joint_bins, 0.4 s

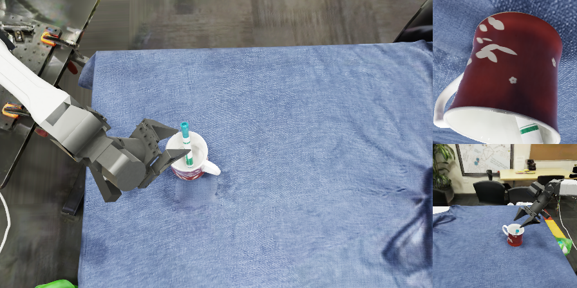R joints -22 144 136 -59 -31 113, 583 -99 144, 50 35 -79, -74 65 -17, 52. Camera 732 -307 905, -9 28 -95, 95 30 0

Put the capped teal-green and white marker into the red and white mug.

128 117 123 125 128 128 197
